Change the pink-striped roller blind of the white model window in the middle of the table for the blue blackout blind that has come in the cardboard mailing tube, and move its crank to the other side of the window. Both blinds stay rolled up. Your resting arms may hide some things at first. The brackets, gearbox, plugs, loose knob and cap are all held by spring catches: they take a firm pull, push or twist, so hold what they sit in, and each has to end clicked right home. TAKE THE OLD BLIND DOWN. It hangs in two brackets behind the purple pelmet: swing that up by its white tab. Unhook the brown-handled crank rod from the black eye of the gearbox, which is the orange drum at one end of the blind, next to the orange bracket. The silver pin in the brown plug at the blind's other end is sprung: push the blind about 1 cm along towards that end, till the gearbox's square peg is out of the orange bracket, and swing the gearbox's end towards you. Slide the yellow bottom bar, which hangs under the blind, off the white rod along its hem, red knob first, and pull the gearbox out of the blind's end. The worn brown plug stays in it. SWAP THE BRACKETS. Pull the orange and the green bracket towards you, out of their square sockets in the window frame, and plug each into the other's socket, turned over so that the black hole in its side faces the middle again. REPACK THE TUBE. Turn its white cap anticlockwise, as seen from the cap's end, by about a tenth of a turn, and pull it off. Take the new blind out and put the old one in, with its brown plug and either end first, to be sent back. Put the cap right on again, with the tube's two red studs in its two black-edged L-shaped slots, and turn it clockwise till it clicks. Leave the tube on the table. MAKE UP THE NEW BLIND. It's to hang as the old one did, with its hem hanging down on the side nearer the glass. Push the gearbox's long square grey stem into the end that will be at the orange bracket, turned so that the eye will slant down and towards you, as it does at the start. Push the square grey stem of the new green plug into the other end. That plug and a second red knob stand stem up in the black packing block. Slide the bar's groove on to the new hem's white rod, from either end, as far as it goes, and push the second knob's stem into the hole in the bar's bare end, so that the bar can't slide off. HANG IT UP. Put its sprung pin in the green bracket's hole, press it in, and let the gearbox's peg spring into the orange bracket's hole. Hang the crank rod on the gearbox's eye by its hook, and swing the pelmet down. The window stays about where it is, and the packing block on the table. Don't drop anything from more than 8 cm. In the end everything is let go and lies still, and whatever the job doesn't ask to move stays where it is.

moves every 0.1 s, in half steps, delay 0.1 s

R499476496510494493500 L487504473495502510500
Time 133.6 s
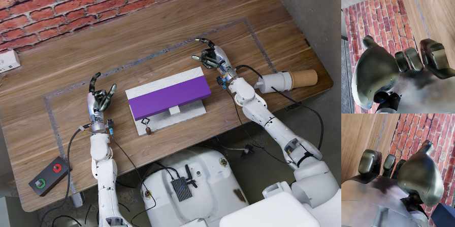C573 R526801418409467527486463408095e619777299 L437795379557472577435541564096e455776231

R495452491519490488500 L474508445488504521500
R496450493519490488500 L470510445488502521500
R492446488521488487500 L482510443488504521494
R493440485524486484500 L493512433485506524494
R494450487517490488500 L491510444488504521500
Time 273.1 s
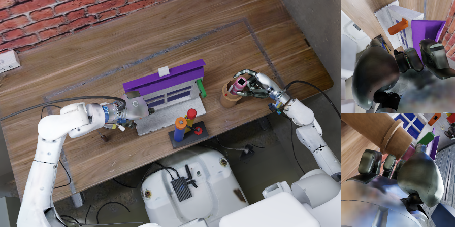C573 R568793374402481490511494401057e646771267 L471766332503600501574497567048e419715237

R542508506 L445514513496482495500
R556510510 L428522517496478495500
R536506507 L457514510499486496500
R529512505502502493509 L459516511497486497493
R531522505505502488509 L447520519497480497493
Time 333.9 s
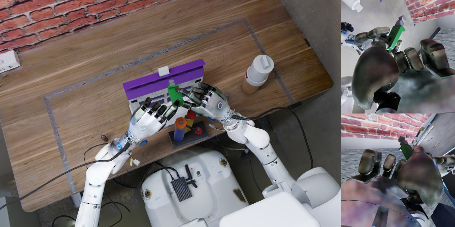C573 R505731341401494513491597479039e614785257 L505729332575519563508403521010e437759212

R496502501500502500462
R499500503500502500462
R501498502498500501495
R501500502500500500495
R501498502500500500494
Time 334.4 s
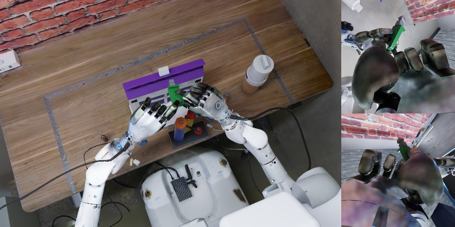C573 R504731341401494514491597478009e613786257 L505729332575519563508403521010e437759212

R502498499
R502498499
R502498499
R500498500
R500498500 L500500500500500500527
R500500500 L500500500500500500527
R500500500 L500500500500500500516
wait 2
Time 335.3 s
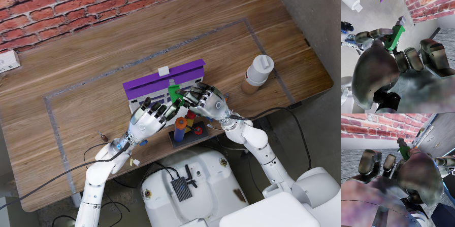C573 R504731341401494514491597478010e613786257 L505729332575519563508403521030e437758211

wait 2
L479494479
L456488461
L464492474
L459498477494494502500
L443498472489490497500e507482443
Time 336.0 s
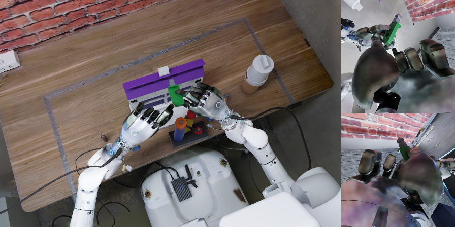C573 R504731341401494514491597478010e613786258 L499727327575520563507403522030e435754206

L452500475491492499500e512494452
R495508497505500488494 L448510489486490496500
R490518495508498479494 L435518502479486494500
R491514492510498480494 L439524505480486496500
R491514492510500478494 L442530508478488497509
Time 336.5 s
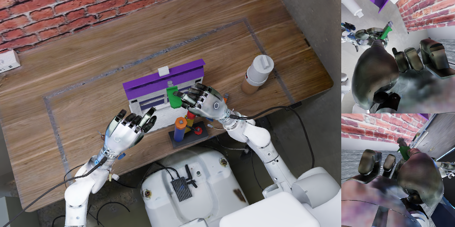C573 R503734340401503513501598481010e615785260 L485729324570525567501406535030e437750196

R489516493511500475494 L439534511475488495509
R492512494510500480494 L445532513480488496505
R490512495510500478494 L448536515478490497506
R487518492510500474494 L445540520473490496506
R491510492510498480494 L455534516478492497500
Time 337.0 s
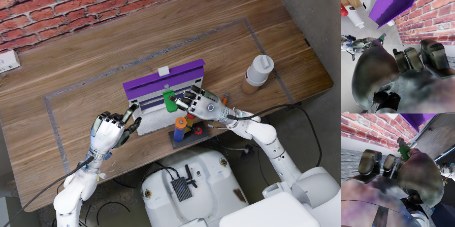C573 R500739339404523514522597489010e620784264 L471737327565536567492415553042e436745191

R489512493510498478494 L457538518476494497505
R486518494510500474494 L452544522472492496505
R489510493508500481494 L462536518479492498500e493490504
R489512491508498481494 L466540519479494498506e494494508
R484520490510496474494 L462546525472494496505
